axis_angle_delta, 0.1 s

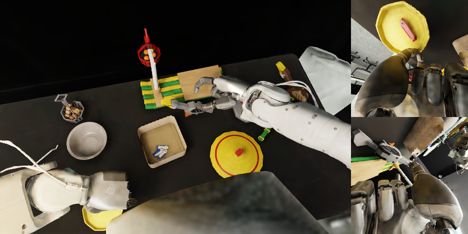R 540 -115 94, 6 75 -66, -100 9 1, 42, tips -58 -64 202, -54 -116 202, -28 -75 100, -8 -78 94, 10 -86 82. L 271 165 89, 0 0 -100, 17 -99 0, 1, tips -40 91 188, -40 98 188, -26 77 97, -6 80 93, 13 86 84. Camera 180 34 788, 41 -8 -91, -20 -98 0

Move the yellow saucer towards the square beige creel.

right position: 0.0 0.0 0.0; rotation: 0.06 -0.93 0.37 0.1; gripper: 4.4; thumb: 0.0 0.0 0.0; index: 0.0 0.1 0.0; ring: 0.0 0.0 0.0
left position: 0.1 -0.2 -0.1; rotation: 0.67 0.42 0.61 0.2; gripper: 0.0; thumb: 0.0 -0.1 0.0; index: 0.0 0.1 0.0; little: 0.0 0.0 0.0
